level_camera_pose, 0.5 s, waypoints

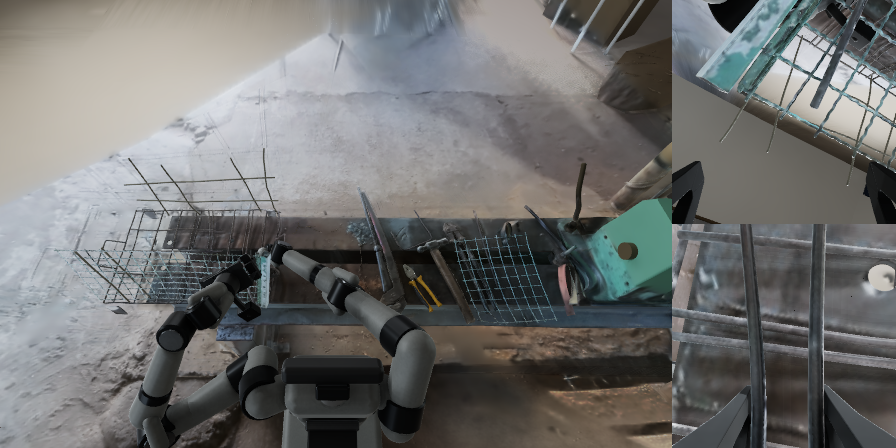R -303 1192 546, -55 81 -20, -16 13 98, 36. L -244 827 403, -1 63 78, -86 39 -33, 89. Camera 1231, 1 84 54, 100 -1 0
R424798387445581480484513598036 L439707351499563578414539467089

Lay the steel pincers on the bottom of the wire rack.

R423798386444581479483513598000
